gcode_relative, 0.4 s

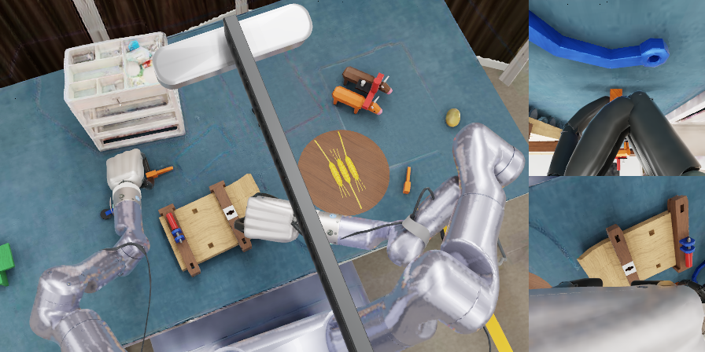R 286 -35 150, 24 19 -95, 25 94 25, 33, tips -14 96 115, -32 119 142, -31 74 86, -43 74 67, -58 71 57. L 512 148 10, 0 -61 -79, 100 -1 1, 11, tips 17 98 110, 43 105 137, 34 77 77, 47 83 63, 62 81 51. Camera -24 59 1262, 33 -12 -94, -35 -94 0

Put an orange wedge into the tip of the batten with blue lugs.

T1 G91 G1 X0.0 Y0.0 Z0.0 A0.0 B0.0 C0.0 S31.8
T2 G91 G1 X-0.7 Y0.9 Z-0.1 A0.4 B0.1 C0.2 S0.0
